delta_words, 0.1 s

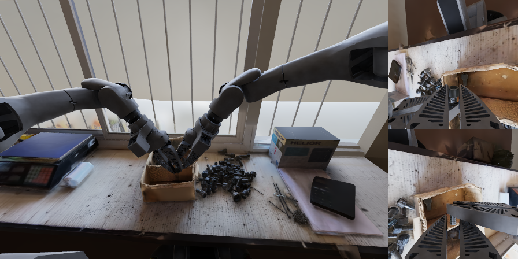R -65 419 495, -52 85 6, -85 -53 10, 28. L -75 418 466, 52 85 -6, -84 53 10, 23. Base. Camera 565, -1 47 88, 100 2 0

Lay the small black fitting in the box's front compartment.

R right 3 up 3 near 1 tipaway 0 open 1 L right 0 tipaway 0 close 23 B500500500
